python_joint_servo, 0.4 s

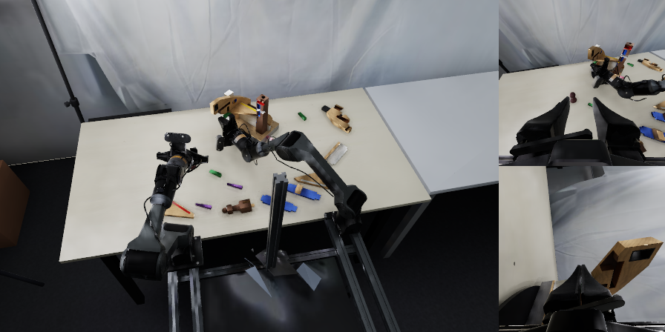R joints 41 147 -92 20 -55 -95, 526 83 116, 90 42 7, -3 -10 99, 0. L joints -17 41 -33 3 27 -4, 245 226 263, 83 -22 -51, -27 -96 -2, 37. Camera -560 166 1146, 62 -12 -78, -18 -98 0
right.servo_j([0.722, 2.571, -1.598, 0.357, -0.964, -1.665])
right.gripper.move(0.000)
left.servo_j([-0.302, 0.724, -0.581, 0.057, 0.480, -0.068])
left.gripper.move(0.037)

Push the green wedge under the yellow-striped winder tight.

right.servo_j([0.830, 2.680, -1.815, 0.817, -1.031, -1.752])
left.servo_j([-0.298, 0.728, -0.576, 0.054, 0.488, -0.068])
